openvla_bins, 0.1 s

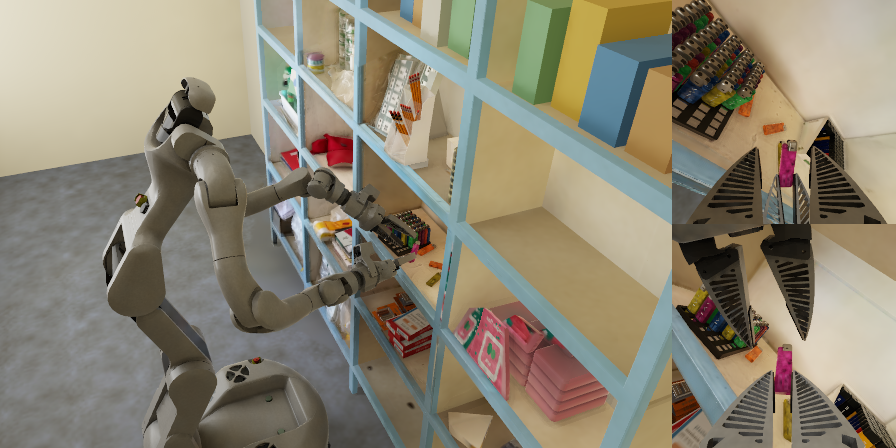R 236 107 1948, 73 -24 64, 58 -27 -77, 22. L 228 48 1975, 82 53 22, 47 -39 -79, 66. Base. Camera 1269, 0 -83 -56

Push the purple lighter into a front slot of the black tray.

127 127 128 127 129 124 25 129 128 128 128 128 128 142 128 128 128
